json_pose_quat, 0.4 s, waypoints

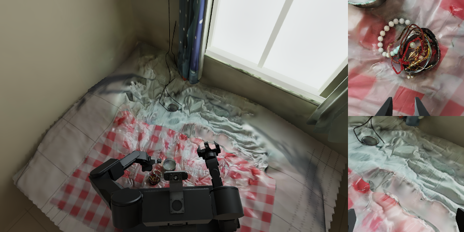R 444 -223 301, 93 2 -37, 13 -95 27, 99. L 354 175 129, -10 -16 -98, -99 -8 11, 21. Camera -163 13 1569, 56 -2 -83, -4 -100 -1
{"right": {"position": [0.444, -0.223, 0.301], "rotation": [0.074, 0.816, 0.131, 0.558], "gripper": 0.099}, "left": {"position": [0.354, 0.175, 0.129], "rotation": [0.091, 0.735, -0.672, 0.018], "gripper": 0.021}}

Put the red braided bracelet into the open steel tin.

{"left": {"position": [0.351, 0.177, 0.061], "rotation": [0.067, 0.738, -0.669, -0.057], "gripper": 0.022}}
